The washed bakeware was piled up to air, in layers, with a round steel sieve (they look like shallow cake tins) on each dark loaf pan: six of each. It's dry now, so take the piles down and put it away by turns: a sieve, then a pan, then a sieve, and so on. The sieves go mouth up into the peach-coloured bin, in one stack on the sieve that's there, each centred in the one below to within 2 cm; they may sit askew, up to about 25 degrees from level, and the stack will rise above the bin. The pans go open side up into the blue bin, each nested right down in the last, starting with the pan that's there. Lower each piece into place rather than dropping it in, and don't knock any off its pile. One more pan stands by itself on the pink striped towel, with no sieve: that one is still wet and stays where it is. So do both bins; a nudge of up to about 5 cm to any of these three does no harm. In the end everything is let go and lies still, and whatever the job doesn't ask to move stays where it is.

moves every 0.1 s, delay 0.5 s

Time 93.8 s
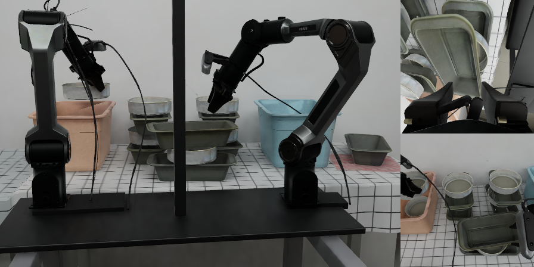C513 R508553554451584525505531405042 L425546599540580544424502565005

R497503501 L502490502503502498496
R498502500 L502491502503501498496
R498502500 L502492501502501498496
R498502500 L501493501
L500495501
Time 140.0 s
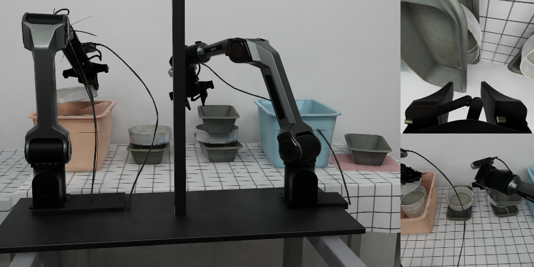C513 R497562628518571568404529495041 L418547620522571567402515515005

R502508502498500501466 L500521502
R499505501499499501472 L500513502
R498504501499499501488 L501506501
R498504501500499502491 L501504501
R498504501500499502491 L501505500
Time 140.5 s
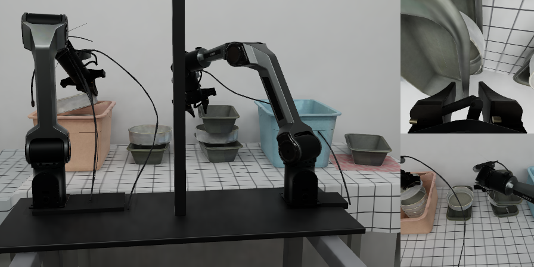C513 R501570630521575562405530497028 L417553619529568567405526515005

R498504501499499502491 L501505500
R498504501 L501504500
R498504501 L501503500
R498503500 L501502499
R498503500
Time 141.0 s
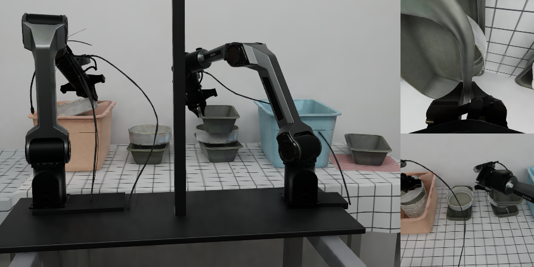C513 R501570630521575562405530496009 L417555619530568567405527515005

R498495499 L500505500
R499487499500501500491 L500509500
R499473499 L497511500
R500461498501500499491 L494511501
R512447495501497499491 L492509502501499502495
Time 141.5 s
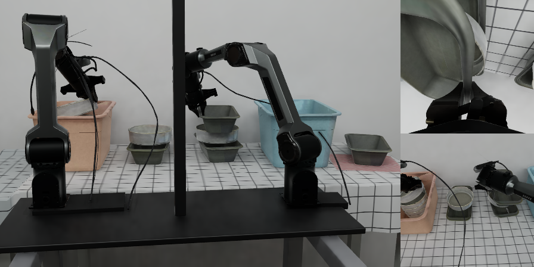C513 R501570631521575562405530495009 L417557619530568567405527514005

R524436493502495500491 L491507503
R536433491503496503491 L495504502503500509495
R544435490504498504491 L497503501504500514495
R546446488503499503491 L497504501505499518495
R543455487503499502491 L498504500505499518495
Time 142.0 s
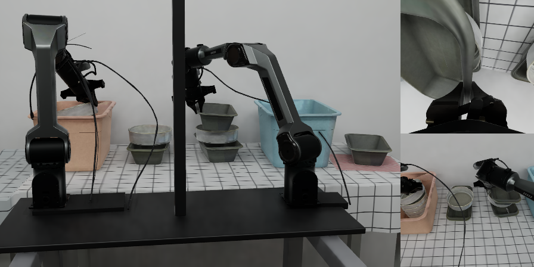C513 R499566631518577561404526495009 L417560619531569566405528515005

R536461488504499502491 L497506500503499514495
R532465489504499502491 L496505502503499510495
R521472493504499500491 L497505502503499508495
R511479496504498498491 L498507502502500507495
R505483497503498497491 L503502501503500506495
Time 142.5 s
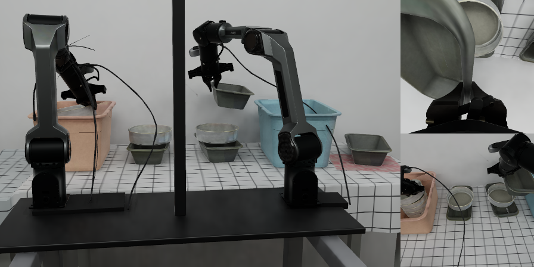C513 R515546628510578561402517494009 L416564619520571567402512516005

R504485498503498497491 L508497499503500504495
R504484498503498497491 L506500499502499502495
R504484498503498497491 L503502500500499501495
R503486498503498497491 L502502500
R503489499502499498491 L503501499
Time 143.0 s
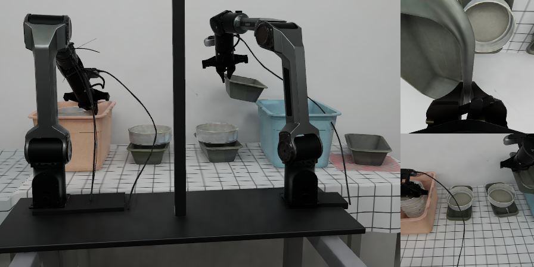C513 R522541626508578562401513496009 L416567619513572568401502516005

R502493500 L503501499
R501496500 L503501499
L503501499
L503501499
L503501499
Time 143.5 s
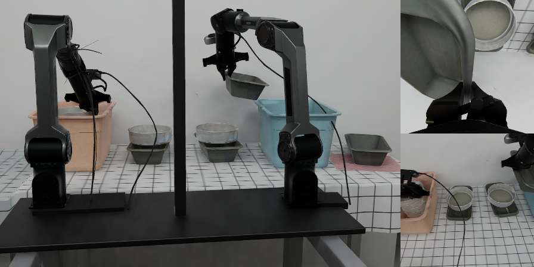C513 R522538626508577564401515494009 L416567619510572569401500515005

L502501499
L502501499
hold
hold
R511504496 L501500500500500499515
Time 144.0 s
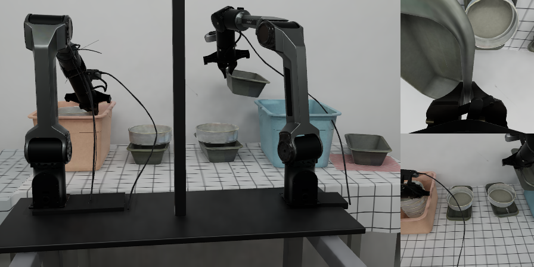C513 R523537626508576564401516494009 L417567619510572569401500515005

R522506492499501501491 L501500500500500499515
R539506490500503501491 L500492497500500500511
R550504490502504501491 L497484494
R558505490503504500491 L498469491
R561507491503503499491 L498458489
R557515494 L513456489501503501516
R551522497500500499491 L528459488500506501516
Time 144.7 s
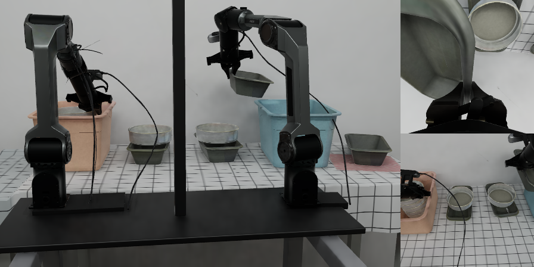C513 R527537624509577564401516495009 L418568619511572569401500515018

R539533502498498500491 L545479491498508501507
R530542506496497502491 L553496495497510501500
R520543508496496504491 L555512500497510501500
R513544509496496506491 L554521503497510501500
R508541508498497507491 L554525506498509501500
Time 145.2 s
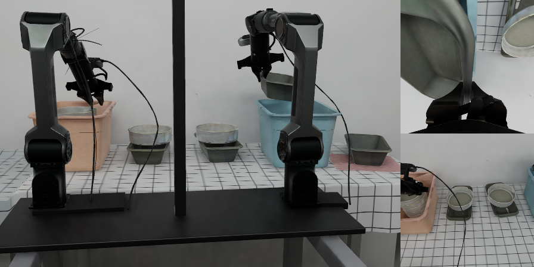C513 R553540621515575564402519501009 L421557615512573568402501517031

R505538507499498507491 L553524508500509501500
R504533505500499507491 L552524510501509500500
R503530504500500507491 L551524510502508499500
R503527503501501507491 L546522510503507499500
R502525502501502507491 L543519509503507499500
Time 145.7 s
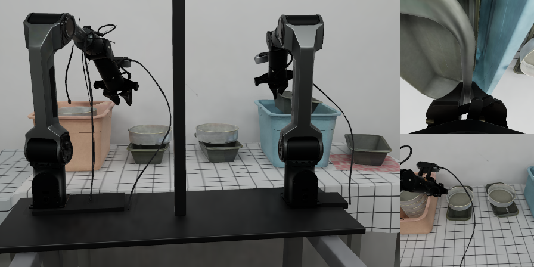C513 R564556622509580560401516494009 L447561612523577559406502534035

R502522502501502506491 L537515510504506499500
R503521502501502505491 L533513509504505499500
R503518502501502505491 L520506509504503499500
R503517502501502504491 L510499508503501499500
R503507503502502503491 L502495508503500499500
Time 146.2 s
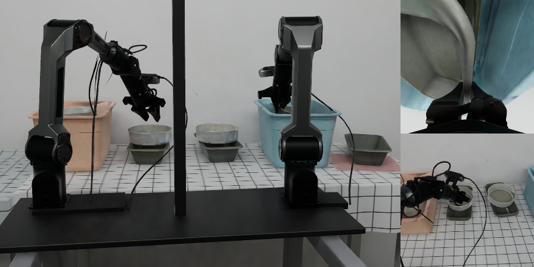C513 R565566623503581559401510492009 L466572614529579555411502545035

R503499504503501501491 L501494508503500499500
R502499503 L500494507
R502500503 L500494507
R502500503502502501491 L500495506
R502500503502502501491 L499498504
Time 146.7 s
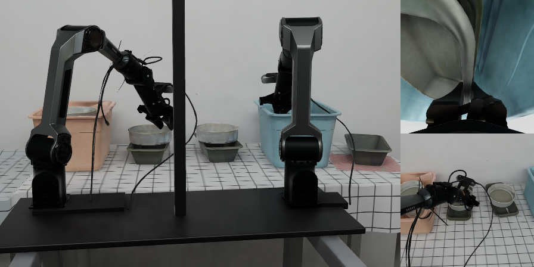C513 R566571623500580560400505492009 L476578615532578554413502550035

R502500503502502501491 L498499503
R502500502502502501491 L498500502
R501501501
R501502500
hold
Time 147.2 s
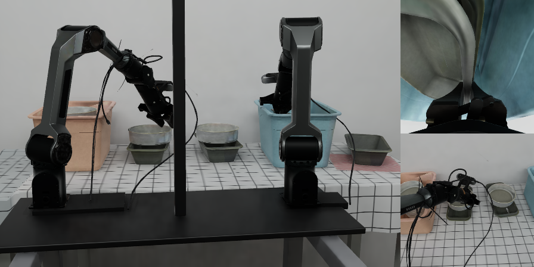C513 R566571623499580560401506491009 L477577616533576555413502550035

hold
hold
hold
R501501499499501501514 L501508501498500501500
R501501499499501501513 L502517503496500502500
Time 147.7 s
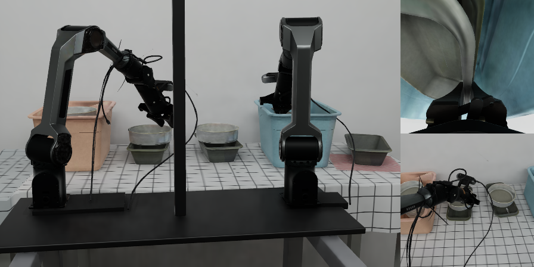C513 R566571624500578562400506492009 L477577616533576556413501550035

R500501499499500501509 L502521504495500503500
L502522503495499503500
L501518501496499502485
L501515500497499501485
R499495497 L500508499498500501473
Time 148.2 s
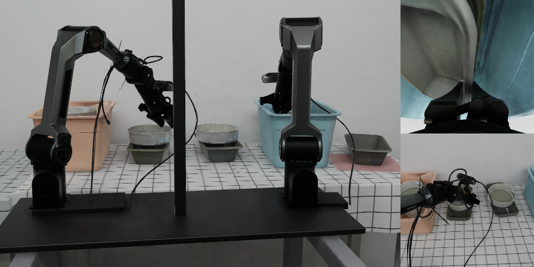C513 R567571624500578562400505493017 L477578617533577555413501550035

R499488495 L501503500499500500479
R499478492 L501500500499500500493
R499470490
R491465488499500500520 L500501498
R484463487497501502520 L500501498
